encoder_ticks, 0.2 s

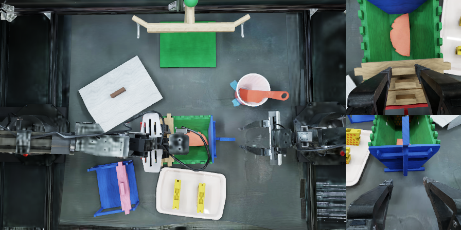R joints 8 -27 83 14 -32 -8, -12 -189 95, -1 90 -43, 100 1 0, 44. L joints -3 2 20 3 39 -6, -16 32 124, 1 -45 -89, -100 -1 0, 33. Camera 5 0 900, 7 2 -100, -1 -100 -2
2142,1743,2987,2210,1688,1956,44,2013,2067,2281,2080,2496,1979,33

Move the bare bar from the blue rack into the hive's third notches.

2142,1743,2987,2210,1688,1956,44,2013,2071,2285,2080,2489,1975,0
